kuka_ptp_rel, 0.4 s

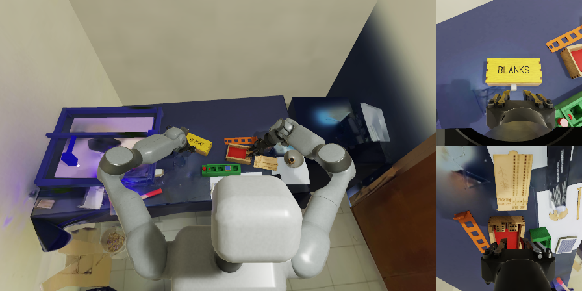R joints 28 56 -100 56 -115 6 49, 598 -150 79, 6 50 -86, -98 18 4, 34. L joints -29 -58 95 -69 -110 35 -8, 629 176 69, 34 -18 -92, -43 -90 1, 34. Camera -87 24 1347, 50 0 -86, -1 -100 -1

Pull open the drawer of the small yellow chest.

R: PTP_REL {A1 0.00, A2 -0.10, A3 -0.01, A4 0.08, A5 -0.04, A6 0.08, A7 -0.02}
R: GRIP(32.8)
L: PTP_REL {A1 -0.84, A2 -0.65, A3 1.83, A4 -0.15, A5 -1.10, A6 -0.85, A7 0.06}
L: GRIP(34.0)
